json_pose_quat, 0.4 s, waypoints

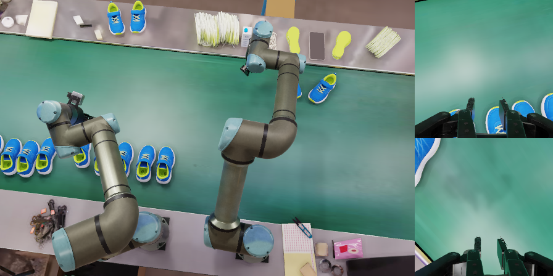R 761 -125 89, -7 8 -99, -79 61 10, 24. L 399 509 229, 33 -9 -94, -26 -97 0, 35. Camera -132 -39 1714, 32 4 -95, 12 -99 0
{"right": {"position": [0.761, -0.125, 0.089], "rotation": [0.012, 0.440, -0.897, -0.052], "gripper": 0.024}, "left": {"position": [0.399, 0.509, 0.229], "rotation": [0.023, 0.977, -0.128, 0.170], "gripper": 0.035}}

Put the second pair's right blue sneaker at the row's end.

{"right": {"position": [0.798, -0.302, 0.078], "rotation": [0.012, 0.190, -0.979, -0.068]}, "left": {"gripper": 0.036}}
